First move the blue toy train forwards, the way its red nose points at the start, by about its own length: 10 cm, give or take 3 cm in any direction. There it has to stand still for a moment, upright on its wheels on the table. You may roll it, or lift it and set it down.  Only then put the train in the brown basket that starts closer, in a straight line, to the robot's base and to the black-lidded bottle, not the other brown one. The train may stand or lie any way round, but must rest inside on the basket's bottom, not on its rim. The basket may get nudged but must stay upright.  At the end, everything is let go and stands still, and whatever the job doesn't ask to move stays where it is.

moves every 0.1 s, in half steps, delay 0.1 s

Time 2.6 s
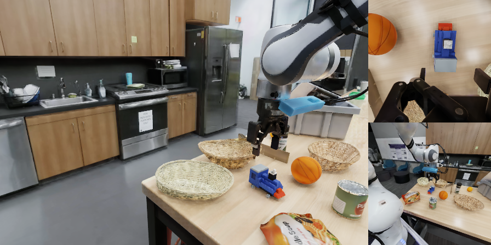C518 R562572396501600500415501447080e616457301

R495498504
R497500503
hold
hold
R498512501
R497524499500502500500
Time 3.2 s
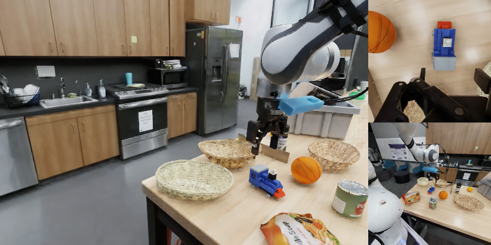C518 R562572396500600500415500447080e616458302

R499552496
R500576494500506500500
R501590491
R503592491
R503578491
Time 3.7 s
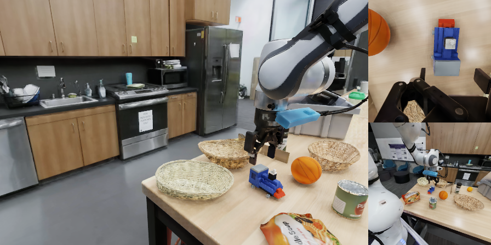C518 R562586397500600500415500447080e613459308

R501564491
R501544491
R501530491
R501516491
R501508491
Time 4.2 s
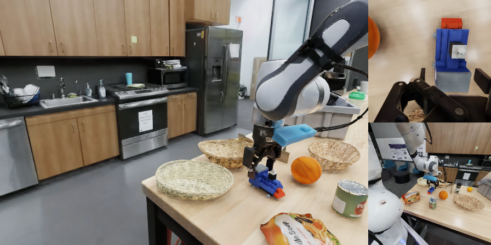C518 R562593397500600499415500447080e610460313

R503502491502504499460
R503502489502504499460
R503502489502504499460
R503502489502504499460
R503502489500504500460
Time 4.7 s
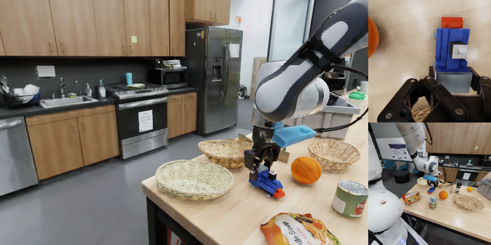C518 R561593397500600500415500447049e610460313

R505502488500504500460
R505502488500504500460
R505502488500504500460
R505502488
R505502488
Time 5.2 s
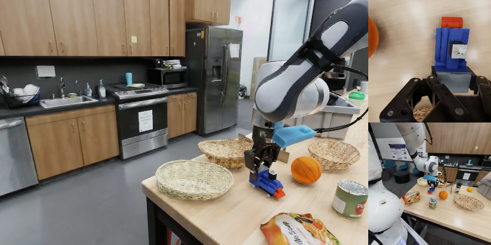C518 R561593397500600500415500448049e610460313

R505502488
R503502489
R503502491
R501502491
R501502491
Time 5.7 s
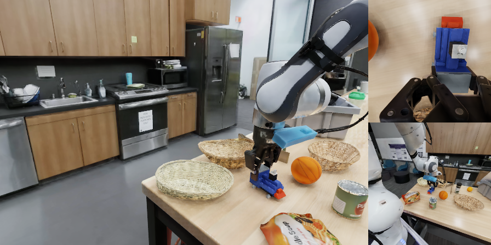C518 R562593397500600500414500449049e610460313

R502502493
R502502493
R502502493
R502502493
R502502493
R500502494
R500502494
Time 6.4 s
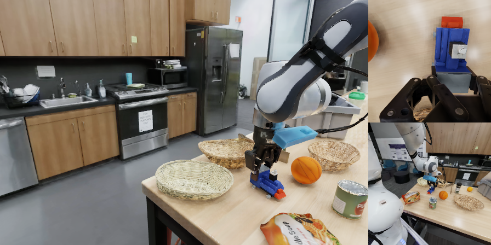C518 R562593396500600500414500449049e610460312

R501502496
R499502496
hold
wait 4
R504500492
R507500489
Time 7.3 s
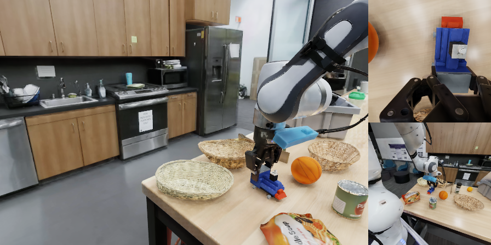C518 R562593396500600500414500449049e611460311

R518500471
R528500456
R538500440
R543500430
R546500427
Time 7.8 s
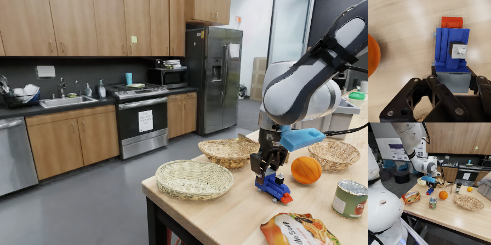C518 R566593390500600499414500449049e613459306

R546500427
R542500432
R538500440
R530498455
R521498468
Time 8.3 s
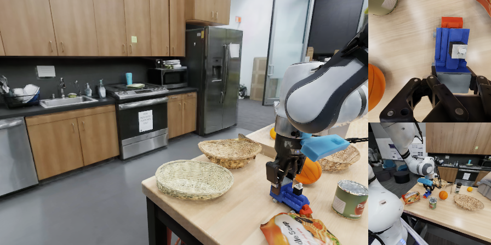C518 R573593378500600499414500450049e618457297

R513498481
R508498491
R504498499
hold
hold
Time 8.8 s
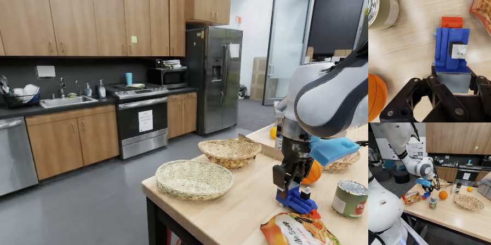C518 R574593375500600500414500450049e620457293

hold
hold
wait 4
R501498504500498500514
R501498504500500500511
R501498504500500500511
